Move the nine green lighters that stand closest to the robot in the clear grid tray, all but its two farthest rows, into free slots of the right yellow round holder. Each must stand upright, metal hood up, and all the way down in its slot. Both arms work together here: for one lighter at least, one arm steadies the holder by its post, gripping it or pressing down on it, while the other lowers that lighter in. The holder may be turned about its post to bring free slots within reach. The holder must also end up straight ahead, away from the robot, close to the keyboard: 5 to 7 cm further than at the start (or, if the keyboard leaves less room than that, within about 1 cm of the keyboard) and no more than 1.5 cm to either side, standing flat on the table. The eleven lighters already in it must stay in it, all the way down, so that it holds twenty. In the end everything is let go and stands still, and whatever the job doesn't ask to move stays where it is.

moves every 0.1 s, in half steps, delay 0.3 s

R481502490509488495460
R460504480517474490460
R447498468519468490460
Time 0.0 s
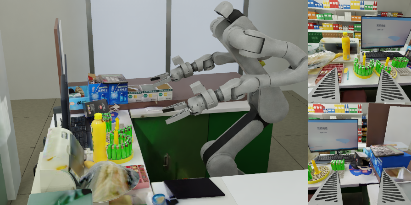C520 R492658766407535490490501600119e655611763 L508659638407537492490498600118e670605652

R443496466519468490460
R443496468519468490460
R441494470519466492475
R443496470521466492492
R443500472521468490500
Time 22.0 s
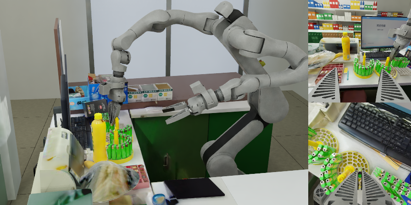C520 R443691690487598487435501576012e502574755 L508659638407537492490498600118e670605652

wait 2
R500488500
R500474500
R497464512500490502507
R496462522500478504507
R493466529499468506505
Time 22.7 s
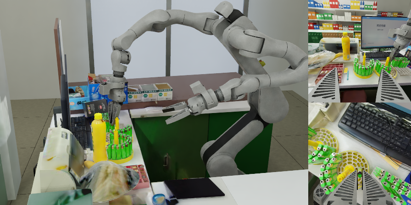C520 R443690690486598487435501576013e502573756 L508659638407537492490498600118e670605652

R491474531499462508500
R492480533499462508500
R494484534499462508500
R496486534499462508500
R496488534499460508500
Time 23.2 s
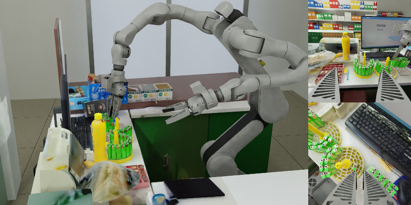C520 R442684697486598484419497558019e502564764 L508659638407537492490498600118e670605652

R497490532499460506500
R497494532499462506500
R497496532499462508500
R499500532497462508500
R500496516498476504500
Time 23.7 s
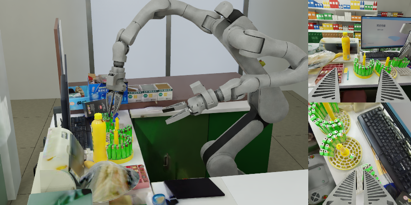C520 R441683706486597480404492526019e504558775 L508659638407537492490498600118e670605652

R499500514500480504500
R498504516500476504500
R500506518500476504500
R499502510500486502500
R501504506500492502500
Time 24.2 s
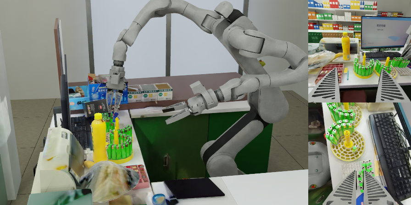C520 R441684712486596476401487503019e505556782 L508659638407537492490498600118e670605652

R499506506500492502500
R499508506500492502500
R501510506500492500500
R501510506500492500500
R499510506500492502500
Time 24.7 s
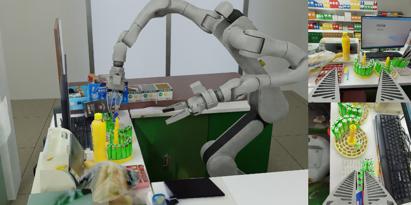C520 R441685715487596474402484489019e506557785 L508659638407537492490498600118e670605652

R502508504
R502504502
hold
hold
hold
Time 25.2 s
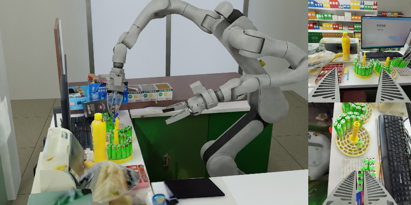C520 R441687716488596473403483484019e506558786 L508659638407537492490498600118e670605652

R498502502
R498506504502498498500
R496512504
R498516500
R500518498
R500518498
R498512498
R496506498
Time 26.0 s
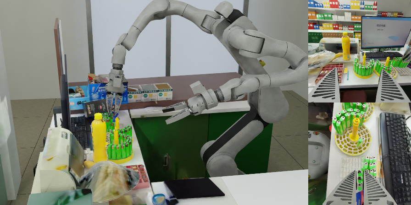C520 R440690716489596474403484483019e506560785 L508659638407537492490498600118e670605652

R496500498500500500482
R500500498500500500482
R500500498500500500492
R500498498500500500492
R500498498500500500492
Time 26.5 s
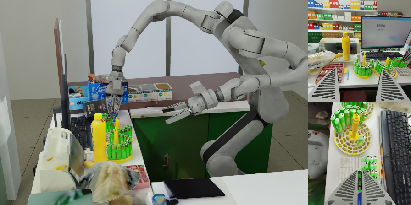C520 R440692717489596474403484483009e505561785 L508659638407537492490498600118e670605652

R502490498
R504482498
R517460492500508498492
R532444487498514496492
R526424464499524492492
R511412449501534490492
R491418433503538490492
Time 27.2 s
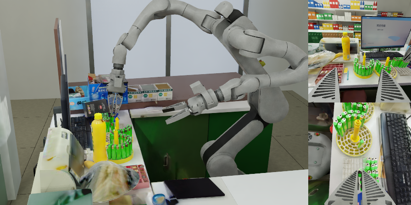C520 R442689716489596474402485485009e506559785 L508659638407537492490498600118e670605652

R472432425503538488492
R465460428503532490492
R469486434503526490492
R474498437501524490492
R486526444501520492492
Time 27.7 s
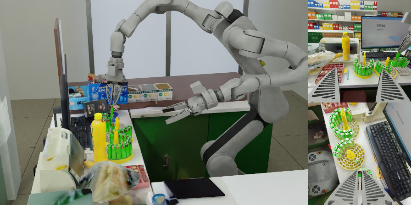C520 R442669699491597477401495516009e505552772 L508659638407537492490498600118e670605652

R501552456501514494492
R511556467501510494492
R516546484500506496492
R518538498
R518530504
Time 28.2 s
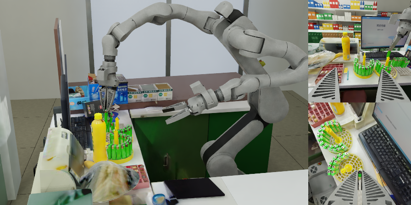C520 R437673686493597479405500532009e503564754 L508659638407537492490498600118e670605652

R514524503
R510516499
R506512497
R502512496
R500512496
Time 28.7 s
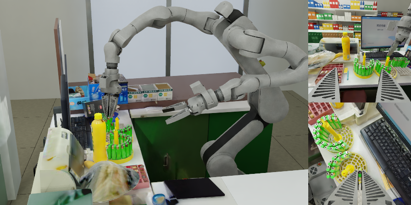C520 R440681686493598480406501534009e503568753 L508659638407537492490498600118e670605652

R500512496
R500512498
R500512498
R498508498
hold
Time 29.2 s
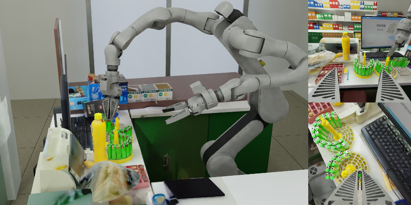C520 R441684686494598479406501534009e502570754 L508659638407537492490498600118e670605652

hold
hold
hold
hold
hold
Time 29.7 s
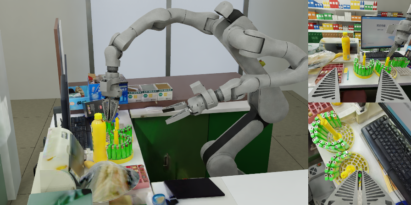C520 R441685685494598479406501534009e502571753 L508659638407537492490498600118e670605652

hold
R504500500
R506502503
R502502500
R498500498
R498502498
R498504498
R500506498
R500506498
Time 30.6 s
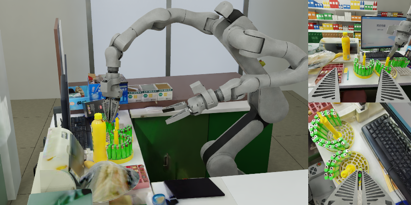C520 R441686686494598479406501534009e502571754 L508659638407537492490498600118e670605652

R500504500
R498504500
R498504500
R500504500
R498504500
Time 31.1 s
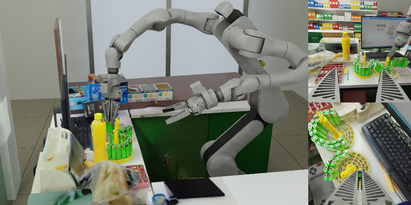C520 R441687686494598479406501534009e502572754 L508659638407537492490498600118e670605652

hold
R500504500
hold
R500506502
R500506502
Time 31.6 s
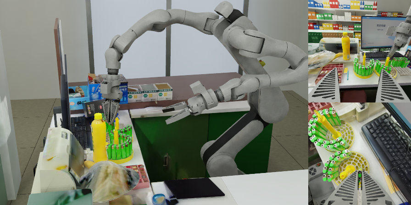C520 R441688686494598479406501534009e502572754 L508659638407537492490498600118e670605652

R500508502
R498510502
R498512502
R498512502
R500506502
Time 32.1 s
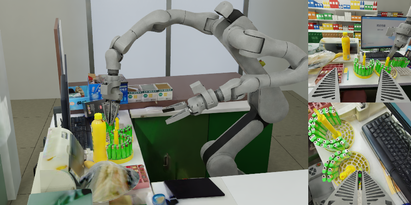C520 R441689685494598479406501534009e502573754 L508659638407537492490498600118e670605652

hold
hold
hold
R498500502500500502514
R498500502500500500505
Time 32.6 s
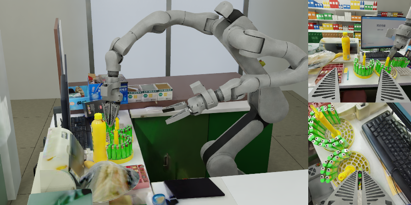C520 R441691686494598479406502534009e502574753 L508659638407537492490498600118e670605652

R496498502
R496498502
R498490504
R500478504
R497464526502488504506
R497458548503478508506
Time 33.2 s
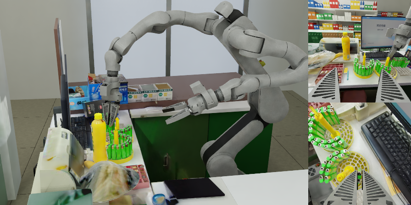C520 R441690685494597478406502534013e502574754 L508659638407537492490498600118e670605652

R493464564503472510500
R495474570501470510500
R496482554499478508500
R496488554501480508500
R496494562503474508500
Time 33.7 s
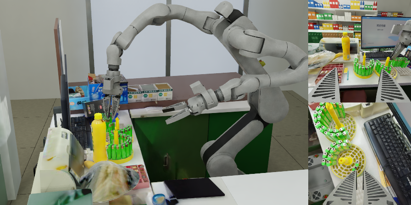C520 R441685696492598480402496518018e502564763 L508659638407537492490498600118e670605652

R497494552501478508500
R500496540499482506500
R498500540499484506500
R498502536500486504500
R497502528500488504500
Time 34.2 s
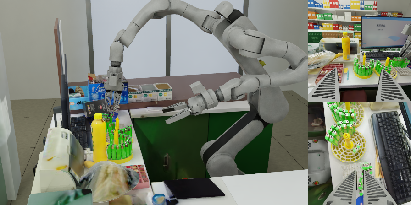C520 R440684710490598480401489498018e504557776 L508659638407537492490498600118e670605652

R498500518500490504500
R499502514500494502500
R497504510500496502500
R499506510
R499508508500496502500
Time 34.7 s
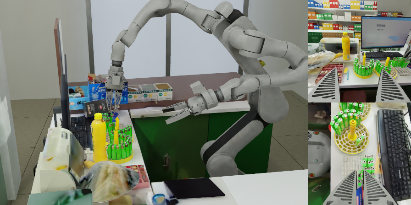C520 R440685718489597480402486487018e505555782 L508659638407537492490498600118e670605652

R499510508
R501510508
R501508508500498500500
R502504504
R500502502
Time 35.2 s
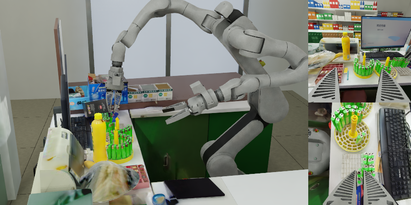C520 R440687720488597479402485485018e506556783 L508659638407537492490498600118e670605652

hold
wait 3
R500510500
R500520500500498502500
R498524500
R498520498
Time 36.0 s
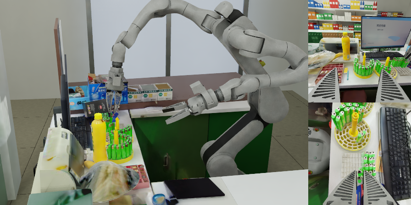C520 R440688721488597479402485484018e506557784 L508659638407537492490498600118e670605652

R496512500
R498506498
R498502498500500500483
R498500498500500500483
R498500498500500500492
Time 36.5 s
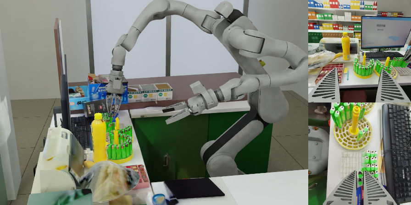C520 R440692721488597479403484483018e505559784 L508659638407537492490498600118e670605652

R500500498500500502492
R500500500500500502492
R502492500
R502482502
R513470495500508498492
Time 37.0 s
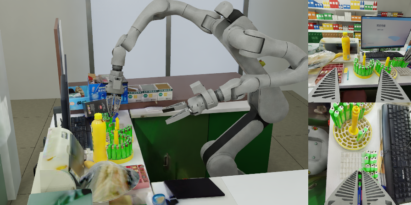C520 R439692720488597479403484483009e505559783 L508659638407537492490498600118e670605652

R521462488500516496492
R522462480498528496492
R512466479498536496492
R510470481498538496492
R508472479498538496492
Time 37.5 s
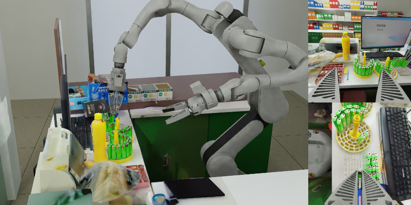C520 R443687719488597479401486491009e506555783 L508659638407537492490498600118e670605652

R506472477499538494492
R504474476499538494492
R501478474501538494492
R501482472501538494492
R499486470499538494492
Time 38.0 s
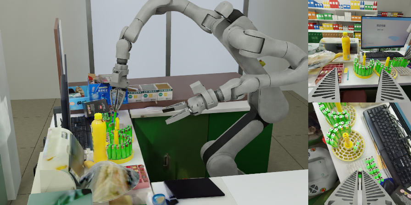C520 R445680712486597481403491524009e506552780 L508659638407537492490498600118e670605652

R499490470499536494492
R495496469499536492492
R494502465499538492492
R489510467499538494492
R489516469499536494492
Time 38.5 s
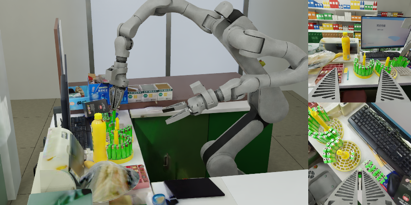C520 R445676705485598484415495553009e504554772 L508659638407537492490498600118e670605652

R490522477499528494492
R494526485498520496492
R495524491500514496492
R495518493500510496492
R502516496
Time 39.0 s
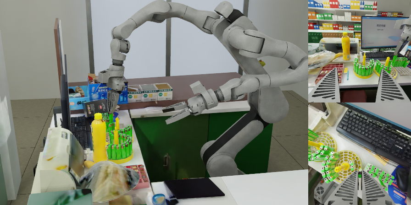C520 R441678697485598487437501578009e502562762 L508659638407537492490498600118e670605652

R506516501
R506514501
R502512500
R500512500
R500512500
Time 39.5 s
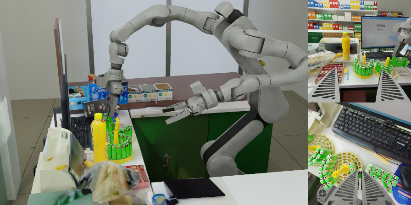C520 R440682696487598488442502581009e502567759 L508659638407537492490498600118e670605652

R498508500
hold
hold
hold
hold
